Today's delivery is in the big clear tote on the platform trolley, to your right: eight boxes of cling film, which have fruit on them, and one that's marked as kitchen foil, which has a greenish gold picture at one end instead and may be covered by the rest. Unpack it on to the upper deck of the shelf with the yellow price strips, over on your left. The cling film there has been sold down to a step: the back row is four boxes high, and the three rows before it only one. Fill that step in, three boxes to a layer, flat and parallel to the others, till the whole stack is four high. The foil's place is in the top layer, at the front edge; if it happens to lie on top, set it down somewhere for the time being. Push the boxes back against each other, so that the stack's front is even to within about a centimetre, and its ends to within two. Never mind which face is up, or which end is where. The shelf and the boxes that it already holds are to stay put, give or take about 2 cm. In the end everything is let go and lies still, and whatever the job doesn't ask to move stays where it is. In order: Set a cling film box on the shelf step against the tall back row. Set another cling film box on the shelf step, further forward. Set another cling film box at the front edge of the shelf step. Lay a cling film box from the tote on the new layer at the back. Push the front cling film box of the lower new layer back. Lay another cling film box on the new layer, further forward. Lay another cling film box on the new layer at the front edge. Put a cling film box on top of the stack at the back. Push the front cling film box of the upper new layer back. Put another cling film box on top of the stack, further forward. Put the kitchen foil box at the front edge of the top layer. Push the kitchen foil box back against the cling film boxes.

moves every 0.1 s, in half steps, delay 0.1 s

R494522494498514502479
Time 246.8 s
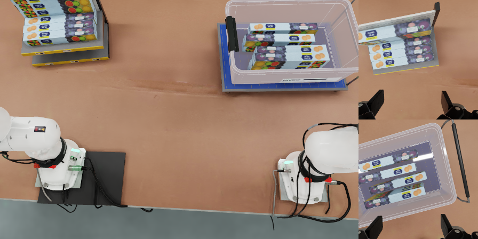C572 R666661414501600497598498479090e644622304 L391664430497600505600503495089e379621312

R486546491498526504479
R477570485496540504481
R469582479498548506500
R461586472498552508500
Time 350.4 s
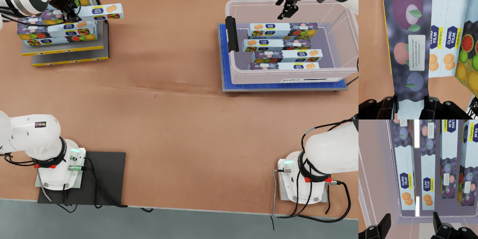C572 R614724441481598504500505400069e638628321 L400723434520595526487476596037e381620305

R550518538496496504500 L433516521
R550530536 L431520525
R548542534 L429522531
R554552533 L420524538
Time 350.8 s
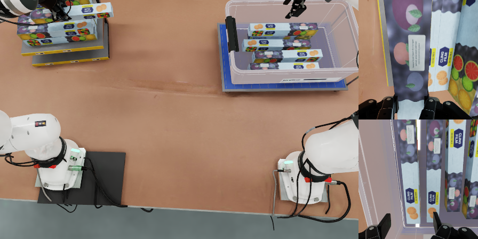C572 R623727444481598504501504400069e640630324 L390723435519594527487475596037e380620305

R542542532 L436522533
R535554530 L432524533
R527564529 L432524533498506498490
R523572525 L430522533498506498490
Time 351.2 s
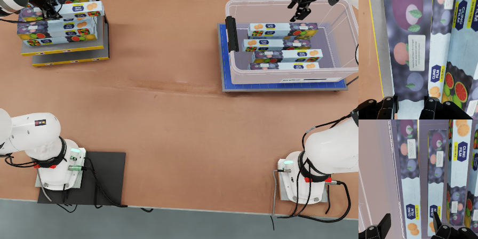C572 R631734446481598502501502400069e642632329 L379724438518594528486475596037e378620309

R515558521 L443520529
R513554517 L449524526
R511546514 L455524524498506498490
R509540512 L459526520500506498490
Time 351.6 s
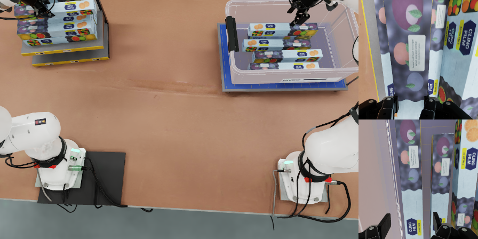C572 R635745448481598502501502400069e644636333 L369725442518594527487475596037e375621313

R508536510 L463524518
R506532510 L467524518
R504528508 L471522515
R504524508 L475524515
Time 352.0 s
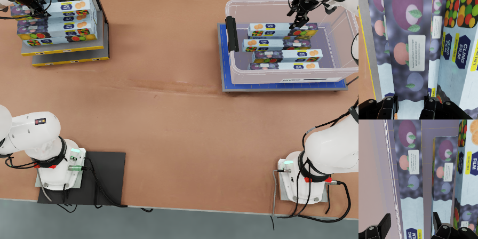C572 R637749448481598502501502400069e644637335 L365727443518594527487475596037e374622315

R504524508 L477524513
R504524508 L477526513
R502522508 L477526513
R500518508 L481522513
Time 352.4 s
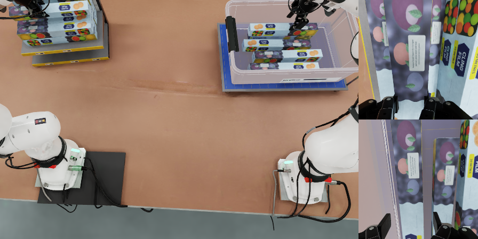C572 R638752448481598502501502400069e645638336 L363728443519594527487475596037e373622316

R498512508 L485520513
R498508508 L489518513
R498506508 L490516510
R498506508 L492516510
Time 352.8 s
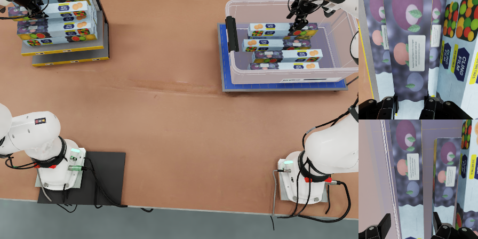C572 R638753448480598502501502400069e645638337 L361729443519594527487475596037e373622317

R500504506 L492514510
R500502506 L494512508
R498500506 L496506506
R498498506
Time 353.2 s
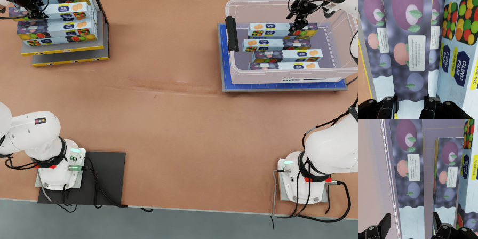C572 R638754448479598502502503400069e645639337 L360730444520594526489475596037e372623319

R498498504
R498498504 L500496498
L502496498
L502496496
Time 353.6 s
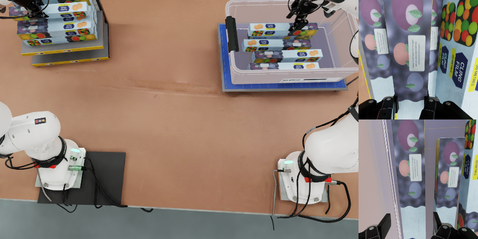C572 R638754449479598503502503400069e645639337 L360731445520594527489475596037e372623320

L502498496
L502498496
L502498496
L502498496
L502498496
L502498496
L502498496
L502498496
L502498496
L502498496
L502500496
L502500496
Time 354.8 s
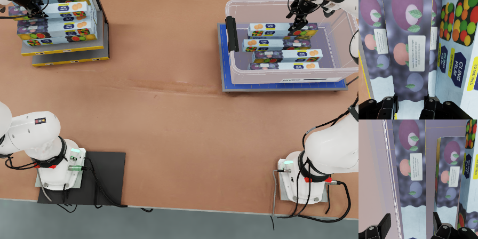C572 R638754449479598503502503400069e645639338 L360731445520594527489475596037e372623320

hold
hold
hold
hold
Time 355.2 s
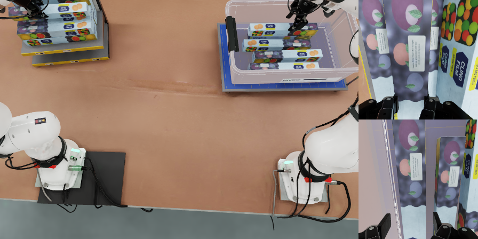C572 R638754449479598502502503400069e645639338 L360731444520594527489475596037e372623319

hold
R502504500 L500506502
R504510502 L500510504
R504516502 L500514506
R506524502 L498518510500500498490
R506528504 L499520512
R506530504 L497524514
R506532506 L495526516
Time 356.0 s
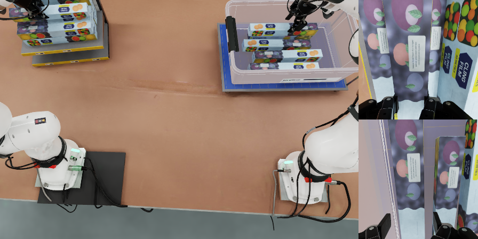C572 R638756448479598501502502400069e645640338 L360731444520594527488475596037e372623319

R506532508 L495526518
R506530508 L495526518
R504524508 L497522518
R504522506 L497522518
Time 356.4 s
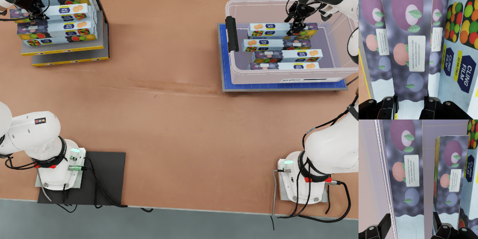C572 R638760448479598500501501400069e645641340 L360733444520594527488475596037e372623320

R504520506 L497520520
R504522506 L497520520
R504522504 L497520520
R502518504 L497518520
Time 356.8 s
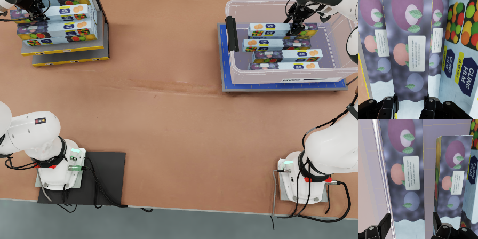C572 R638762448479598500501501400069e645642341 L360734444520594527488475596037e372623321

R502512504 L497518520
R502508504 L497516518
R502506504 L497516518
R502506504 L497514518
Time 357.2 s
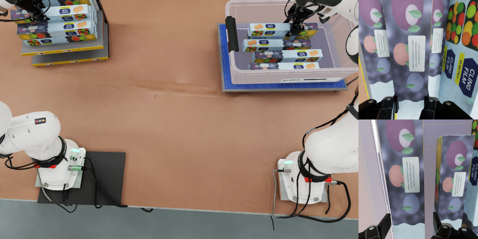C572 R638764449479598501501501400069e646643341 L360735445520594527488475596037e371623321

R502506502 L499514518
R502506498502502498460 L499514518500502498518
R500504496502502498460 L499510516500502498518
R500500496500502500460 L499506512500500498518
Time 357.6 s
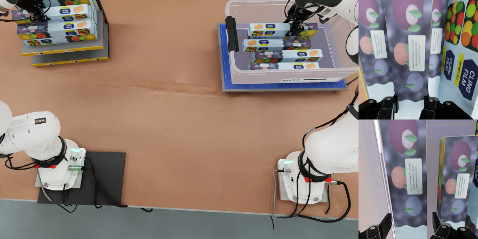C572 R639764449479598503501503400059e646643341 L360736446521594527488475596039e371624322

R500498496500502500460 L498504506500500500513
R498496496500500500462
R498496496500500500463 L500498496
R498496496500500500463 L502498494
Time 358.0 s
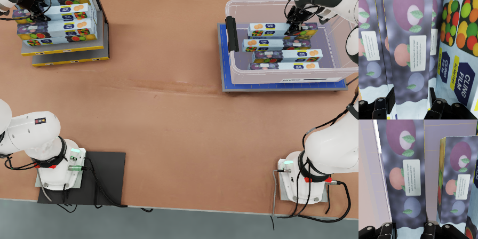C572 R639765449479598503501503400037e646643341 L360737448521594527488475596055e370625325

R498496496 L502496494
R498496496 L502496494
R498496496 L502496494
R498496496 L502496494
R498496496 L502496494
R500496496 L500496494
R500498498 L500498494
L500498494
L500498494
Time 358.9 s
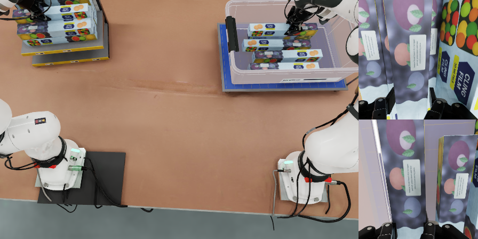C572 R638765449479598503501503400037e645642341 L360737448521594527488475596055e370624325

L500500492
L500500494
L500502494
hold
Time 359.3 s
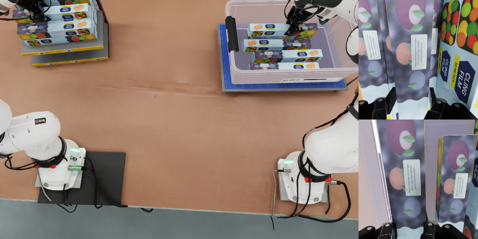C572 R638765449479598503501503400037e645642341 L360736447521594527488475596055e371624324

hold
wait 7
R502476502 L500492498
R502454502 L500484496
R500426502 L502474492
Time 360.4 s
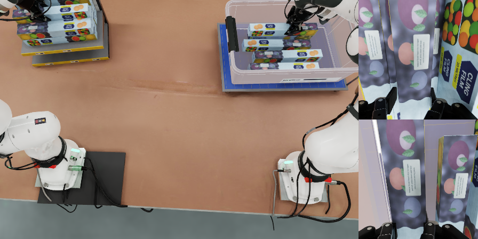C572 R638764449479598503501504400037e645642340 L360736447521594527488475596055e371624323

R500406498 L501468488
R500416494 L501472486
R500412492 L499472484
R500414492494502498490 L497474484
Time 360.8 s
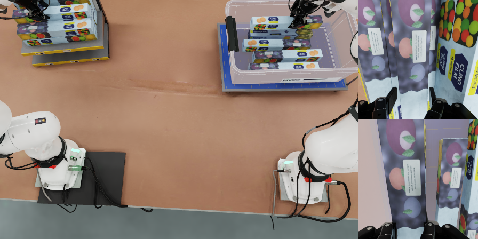C572 R638752450479598505502506400037e645638336 L360732446521594528489474596055e371623321

R500410494494502498490 L497472482
R502428496494502498490 L497478484
R504408498494502498490 L497460478
R504388496494502496490 L499440472
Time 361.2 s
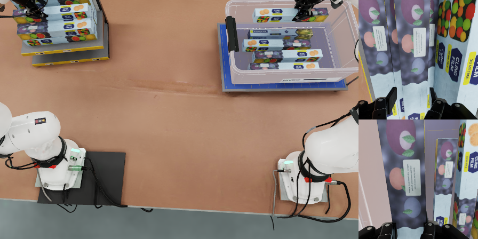C572 R638740449478597505502505400037e644635332 L361729445522593528490474596055e372623319

R485388489494502496490 L522438465494498500525
R469396481496502496490 L544440460492498502525
R455412474496502494490 L562450459492498502524
R467446476494502494490 L551472468492498504512
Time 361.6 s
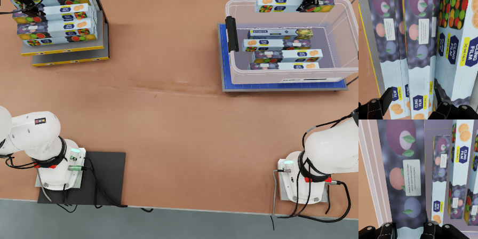C572 R634723448477597505502505400037e643632327 L365719441524593527490475596074e374621312

R457474470494504494490 L561488469492500504500
R450496466494504494490 L565498469492500504500
R436506459494504494490 L577502468490500504500
R446508463494502494490 L563502473492498506500
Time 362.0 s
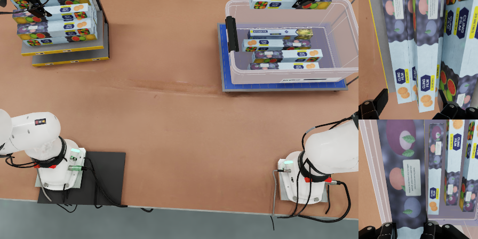C572 R626717445476597504501504400037e641629323 L375716437525594525491477597080e377620307

R442506461496502494490 L565498473492498506500
R440504461498504494490 L569496471492498506500
R432506457500504496490 L577494468492500504500
R446504465500504496490 L561494473494500506500
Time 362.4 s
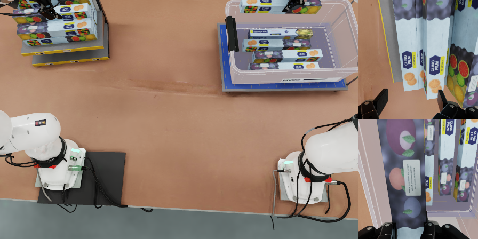C572 R615717440476597502501502400037e639628320 L387716434525594522492479598080e379620304

R442504463500504496490 L563494473494500506500
R438504461500504496490 L567494471492498506500
R428504459500504496490 L575494468492498504500
R440504467 L559496475492498506500
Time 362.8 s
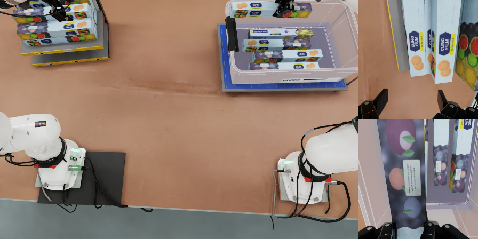C572 R606718436476597501501502400037e637626317 L397715431526595520494481598080e380620302

R438504465 L563494475494500506500
R436504465500504496490 L565494473494500506500
R428504461500506498490 L575494470492500506500
R442504469 L561494475494498506500
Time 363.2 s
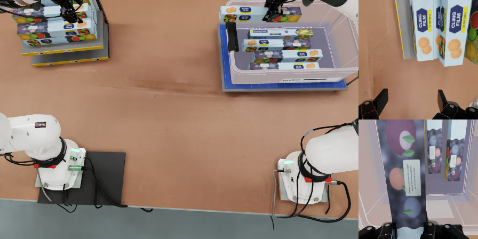C572 R593718430476597501501501400037e635625314 L410714427526595516495484599080e382620300

R438502467 L563494477494498506500
R436502465 L567492477494498504500
R426502463 L575490474492500504500
R440502469 L561490481494500504500
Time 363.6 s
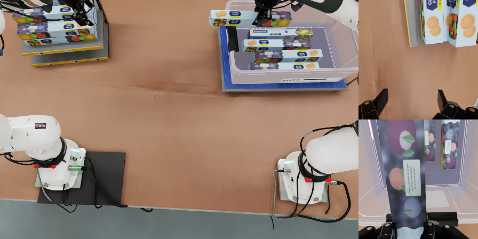C572 R583719425476597501500501400037e633624312 L421713423526595514496487599080e383620299

R436502469500504498490 L567488483494500504500
R434502467 L571486483494498504500
R426502465 L581486480494498504500
R441502471 L565488487494498504500
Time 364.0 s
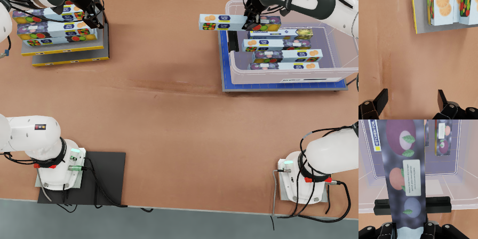C572 R572719420475597500500500400037e631624310 L432712419527596511498489599080e384620298

R438502469500504498490 L569490487494500504500
R436502469 L572490489494500504500
R428502467 L583492486492500504500
R441502475 L570494493494500504500
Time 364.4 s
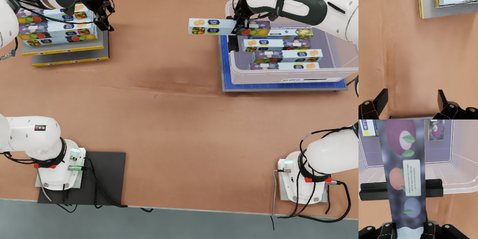C572 R561720414474597499500499400037e629624310 L443711414527596509499491600080e385620298

R437502473502504498490 L576496494492500504500
R435504475 L578498496492500504500
R427506471 L590498496490500502500
R441508479 L574500500492500502500
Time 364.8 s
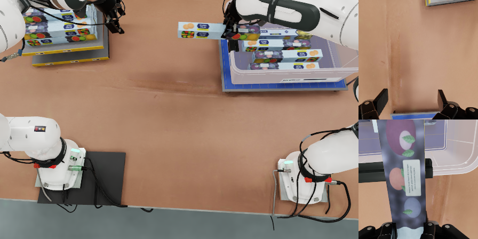C572 R551720410473596499499499400037e628624309 L452709411526596508500492600080e386620298

R435510483500504496490 L578498500492500502500
R429512487 L582498500492500502500
R417514490 L592496496492502502500
R428514499 L578496500492500502500
